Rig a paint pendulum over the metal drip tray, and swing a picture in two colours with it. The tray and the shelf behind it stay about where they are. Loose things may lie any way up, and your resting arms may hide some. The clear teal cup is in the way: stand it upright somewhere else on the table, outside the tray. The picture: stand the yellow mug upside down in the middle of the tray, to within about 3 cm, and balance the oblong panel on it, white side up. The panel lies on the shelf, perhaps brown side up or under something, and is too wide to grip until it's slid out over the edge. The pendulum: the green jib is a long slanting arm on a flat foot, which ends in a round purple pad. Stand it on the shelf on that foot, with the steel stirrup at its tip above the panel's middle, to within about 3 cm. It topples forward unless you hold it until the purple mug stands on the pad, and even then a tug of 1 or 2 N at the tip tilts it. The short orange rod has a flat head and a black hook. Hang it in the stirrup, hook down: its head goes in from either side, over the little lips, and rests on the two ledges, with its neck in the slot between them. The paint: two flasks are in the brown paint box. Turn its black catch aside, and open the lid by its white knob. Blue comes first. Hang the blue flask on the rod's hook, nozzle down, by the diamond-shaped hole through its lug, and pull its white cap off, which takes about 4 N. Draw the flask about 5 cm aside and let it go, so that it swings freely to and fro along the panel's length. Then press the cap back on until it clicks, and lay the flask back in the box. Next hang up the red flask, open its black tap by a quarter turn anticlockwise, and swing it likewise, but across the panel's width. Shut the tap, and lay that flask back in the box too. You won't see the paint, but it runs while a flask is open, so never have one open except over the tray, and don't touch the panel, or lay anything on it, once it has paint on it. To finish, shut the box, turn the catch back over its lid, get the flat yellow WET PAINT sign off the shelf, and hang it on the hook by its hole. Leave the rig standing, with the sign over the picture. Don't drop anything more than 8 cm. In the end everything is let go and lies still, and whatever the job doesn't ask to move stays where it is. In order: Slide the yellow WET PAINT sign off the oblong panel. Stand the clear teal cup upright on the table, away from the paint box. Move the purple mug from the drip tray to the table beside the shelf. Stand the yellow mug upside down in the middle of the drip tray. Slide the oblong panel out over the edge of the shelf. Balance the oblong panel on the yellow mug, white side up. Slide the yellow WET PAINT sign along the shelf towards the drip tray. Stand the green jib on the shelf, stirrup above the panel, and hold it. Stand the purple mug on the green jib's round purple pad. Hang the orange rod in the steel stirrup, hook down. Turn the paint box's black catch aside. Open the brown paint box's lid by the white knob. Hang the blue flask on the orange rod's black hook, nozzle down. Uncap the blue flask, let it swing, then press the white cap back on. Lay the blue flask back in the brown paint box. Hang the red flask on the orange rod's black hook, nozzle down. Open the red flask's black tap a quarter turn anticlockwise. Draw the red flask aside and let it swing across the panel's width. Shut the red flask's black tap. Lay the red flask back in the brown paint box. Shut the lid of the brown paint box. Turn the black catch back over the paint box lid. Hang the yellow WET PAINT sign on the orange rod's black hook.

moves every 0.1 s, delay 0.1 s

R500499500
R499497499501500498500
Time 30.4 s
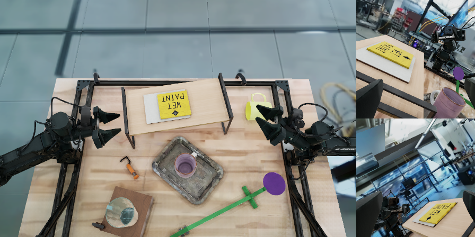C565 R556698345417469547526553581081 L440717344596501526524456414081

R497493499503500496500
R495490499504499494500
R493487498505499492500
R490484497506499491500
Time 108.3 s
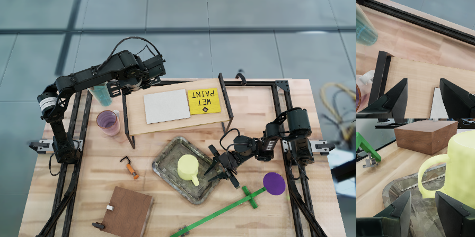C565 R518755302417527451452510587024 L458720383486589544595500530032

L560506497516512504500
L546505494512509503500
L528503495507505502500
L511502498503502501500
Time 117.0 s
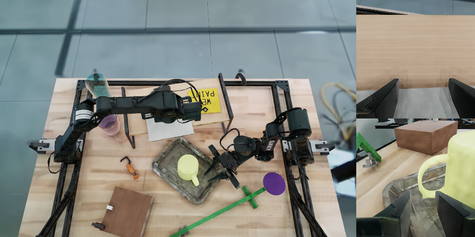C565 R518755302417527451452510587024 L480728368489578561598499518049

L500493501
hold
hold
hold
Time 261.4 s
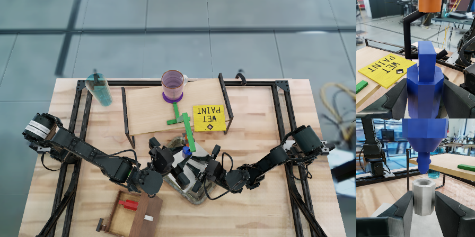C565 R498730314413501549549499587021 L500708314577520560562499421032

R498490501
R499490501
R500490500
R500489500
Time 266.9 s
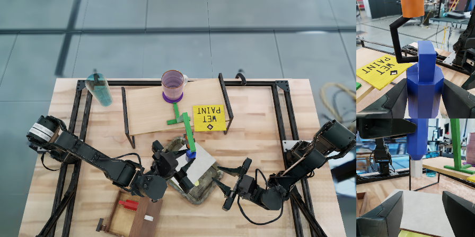C565 R522724300413500548548499587039 L503707311577520560562500421032

L501496499
L501497499
L501496499
L500496499
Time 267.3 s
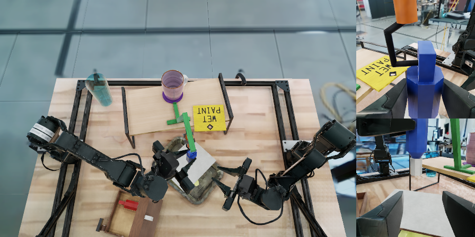C565 R522724300413500548548499587039 L504706310577520560562500421032

L501496498
L502497497
L503497496
L502497498
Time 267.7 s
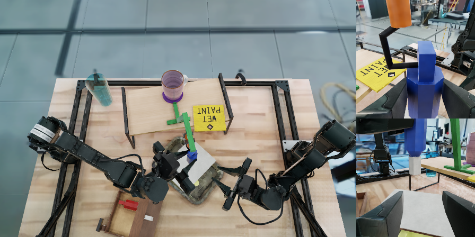C565 R522724300413500549548499587039 L504706309577520560562500421032

L502497498
L502498498
L502498497
L502498497
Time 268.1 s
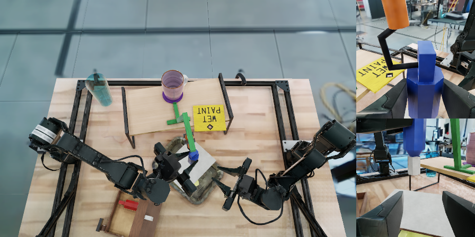C565 R522724300413500549548499587039 L505706309577520561562500421032

L503498497
L503498496
L502498497
L501498498
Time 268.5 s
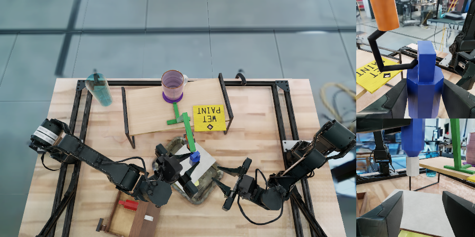C565 R522724300413500549548499587039 L506705307577520560562500421032

L500498500
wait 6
L500500499
L499500496502502503490
L497501492505505506490
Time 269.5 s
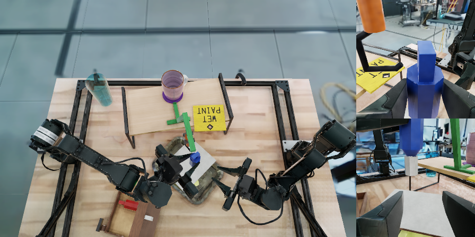C565 R522724300413500549549499587039 L506705307577520560562500421032

L495502488508507509490
L493502484511509512490
L490502482514512515490
L488503479516514517490
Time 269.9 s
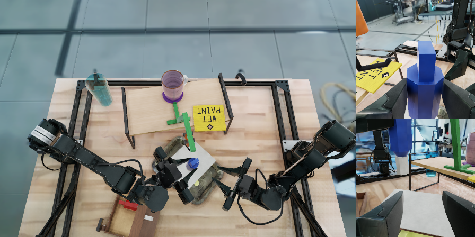C565 R522724300413500549549499587039 L503706301581525553549521416032

L485505477518516518490
L483506476519518519490
L480507475521520520490
L476508475523522521490
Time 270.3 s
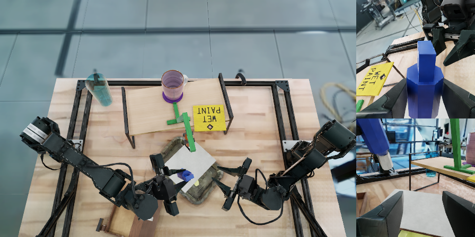C565 R522724300413500549549499587039 L498707293584534542523548416032

L472508475525523521490
L470508477526525521490
L467509477527526521490
L464509479527528520490
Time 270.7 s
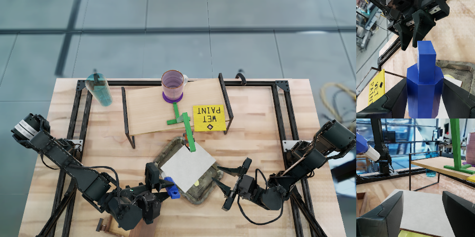C565 R522724300413500549549499587039 L485710282583549525473576441032

L463509482526529519490
L461509485526530518490
L459509487526530517490
L458509489525530516490
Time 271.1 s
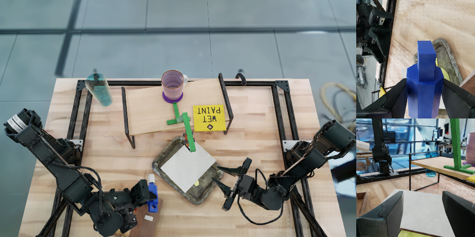C565 R522724300413500549549499587039 L469713276576564512438577488032

L459509492524530515490
L459508495523531515490
L460507498521530513490
L462506501519528512490
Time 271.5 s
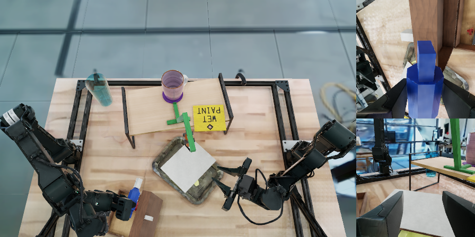C565 R522724300413500549549499587039 L454715273566575504428561533032

L465506502517526511490
L467505503516525510490
L469505504514523509490
L473504505512520508490
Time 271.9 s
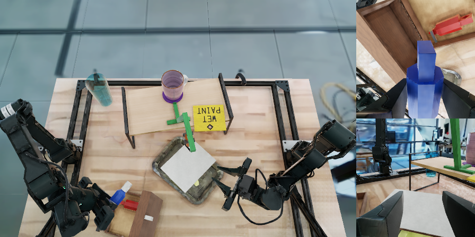C565 R522724300413500549549499587039 L439717275553585500441537572032

L478503505510517506490
L483502504508513505490
L488501503505510504490
L492501502503506503490
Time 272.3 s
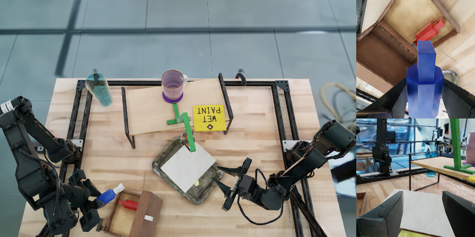C565 R522724300413500549549499587039 L432717276546589500454524585032

L496501501501503501490
hold
hold
hold
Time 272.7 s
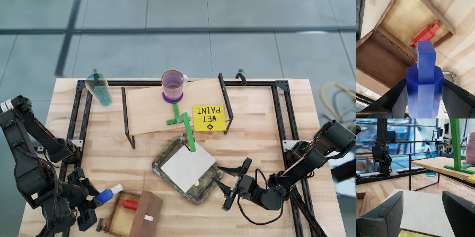C565 R522724300413500549549499587039 L431717276546589499456523587032

hold
L501502499501501500490
L504508494503505502490
L507517488505510504490
L510525483507515506490
L511532481509519507490
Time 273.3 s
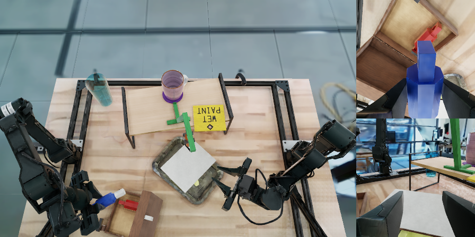C565 R522724300413500549549499587039 L433723272541591499466516593032

L513538480509522508490
L513542481508523508490
L513542482507523508490
L511541485506523508490
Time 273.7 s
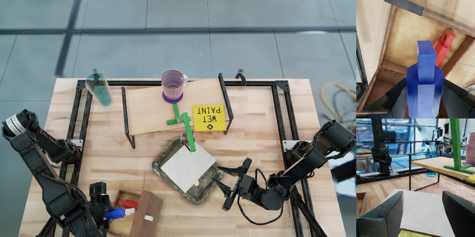C565 R522724300413500549549499587039 L438739265529596499495503600032

L510539488505522507490
L507534491503518506490
L505526493502514505490
L503515496501508503490
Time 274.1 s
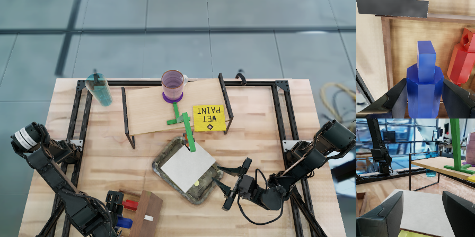C565 R522724300413500549549499587039 L441753262519598497520499598032

L501506498500504501490
hold
hold
hold
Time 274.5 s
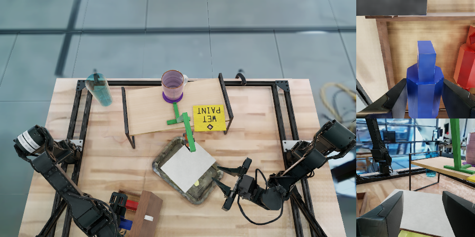C565 R522724300413500549549499587039 L441755261518598497523499597032

hold
L499503500
L500505500
L500509500
L500512500
L501514500
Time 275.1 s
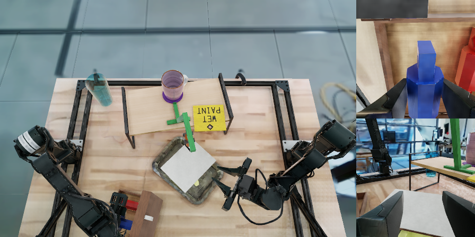C565 R522724300413500549549499587039 L441757262518598497523499597032

L501515499
L500512499
L499511499
L500512500
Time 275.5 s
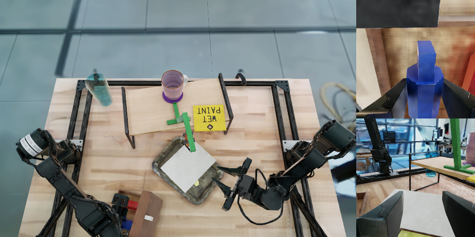C565 R522724300413500549549499587039 L441763261518598497524499597032

L500512500
L500508500
L500504500
hold
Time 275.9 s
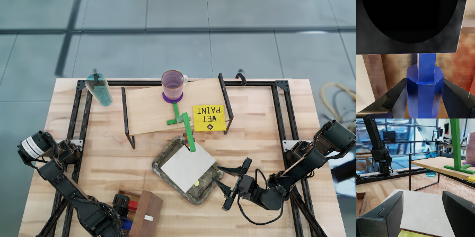C565 R522724300413500549549499587039 L441766261518598497524499597032

L500500499500499500514
L500500500500499500514
L500500500500500500511
hold
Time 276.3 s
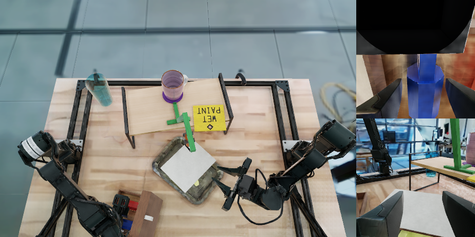C565 R522724300413500549549499587039 L441766261518598497523499597044

hold
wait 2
L500497500
L499494500
L498490501
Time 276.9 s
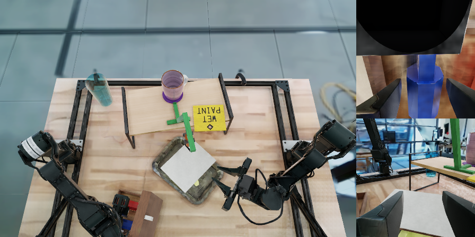C565 R522724300413500549549499587039 L441765262518598497523499597045

L498487501
L498490501
L498490501
L497488501
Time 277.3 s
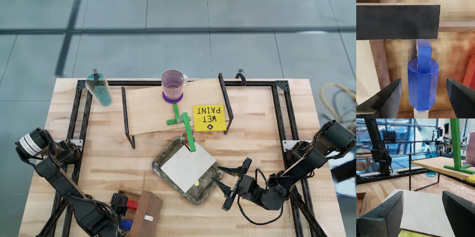C565 R522724300413500549549499587039 L440761262518598497523499597045

L497485501
L497485500
L498489500
L499495500
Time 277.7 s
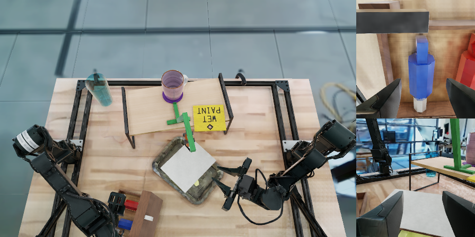C565 R522724300413500549549499587039 L439755262518598497523499597045

hold
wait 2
R499499499499501500500
R498495497499502500500
R496491495499504499500
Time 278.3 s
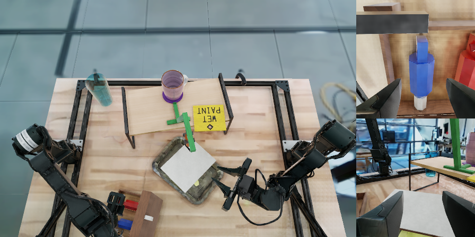C565 R522724300413500549549499587039 L439755262518598497524499597045

R496486493499506499500
R497480492499507500500
R498477493500507500500
R500475494500507501500
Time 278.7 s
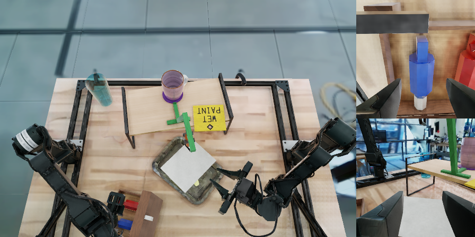C565 R520717297417501556556500583039 L439755262518598497523499597045

R501476495500507501500
R502480497500505501500
R502487499500503500500
R501494500
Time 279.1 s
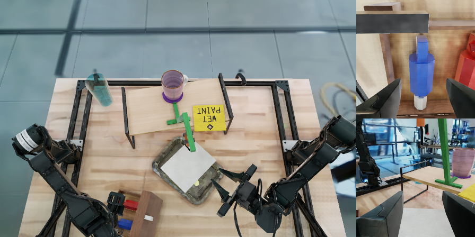C565 R521708295422500563563500578039 L439755262518598497523499597045

hold
hold
hold
hold
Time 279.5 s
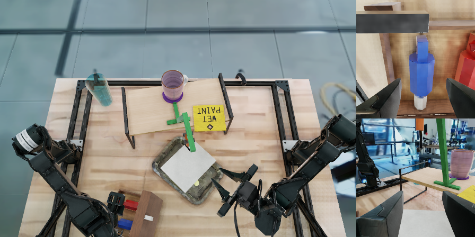C565 R521708295423500563563500577039 L439755262518598497523499597045

hold
L504497511500500499500
L510492535499500496500
L512491554499499495500
L508494547499499496500
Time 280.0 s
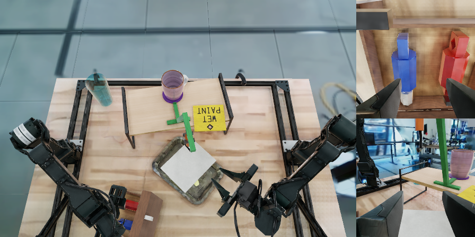C565 R521708295423500563563500577039 L442752273521598495522500597045

L503498522
L500500504
hold
hold
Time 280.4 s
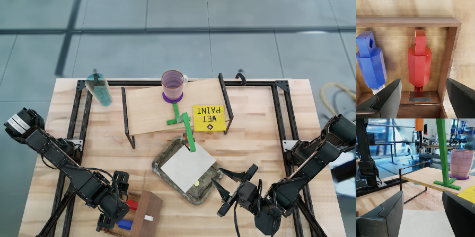C565 R521708295423500563563500577039 L443752279523597495522500597045

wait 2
L500503500
L501506499
L502511499
L503515499
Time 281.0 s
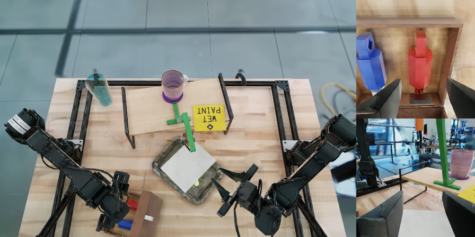C565 R521708295423500563563500577039 L443753279523597495522500597045

L503513499
L503512499
L503513499500501500500
L503515499
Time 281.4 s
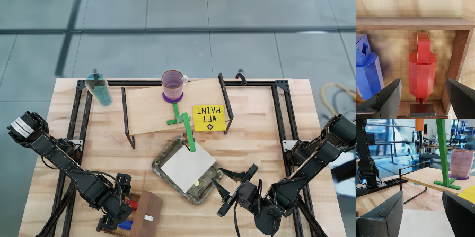C565 R521708295423500563563500577039 L444759278523597495522500598045

L503514499
L503514499
L503513499
L503512499
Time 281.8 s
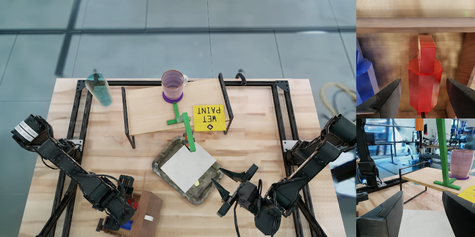C565 R521708295423500563563500577039 L445765278523597495523500597045

L502506500500500499475
L500502501500500500475
L499500500500500500485
L500500499500500500489
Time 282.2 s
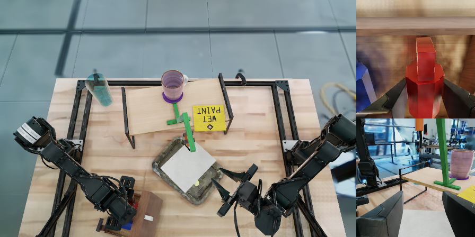C565 R521708295423500563563500577039 L446766278523597495523500597032

L500500501501500500489
L501500500500500500489
L500497500
L500493500
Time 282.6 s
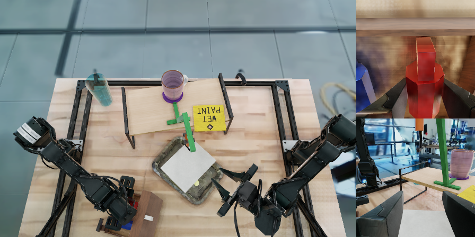C565 R521708295423500563563500577039 L446766278523597495523500597032

L500488500
L500486500
L500485500
L500485500
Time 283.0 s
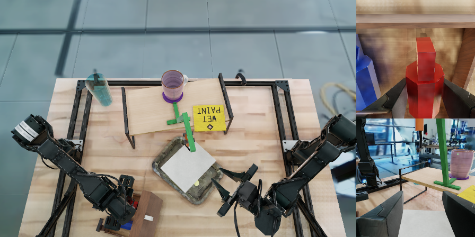C565 R521708295423500563563500577039 L446761278523597495523500597032

L500485500
L500485500
L500485500
L500489500
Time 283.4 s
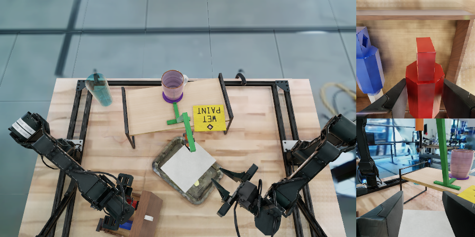C565 R521708295423500563563500577039 L446755278523597495523500597032

L500495500
hold
hold
hold
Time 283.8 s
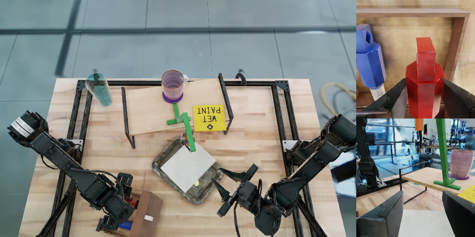C565 R521708295423500563563500577039 L446754278523597495523500597032

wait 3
L498495502500498499490
L492481508499492498490
L484466517498485496490
L477456525496479495490
L471453532495476494490
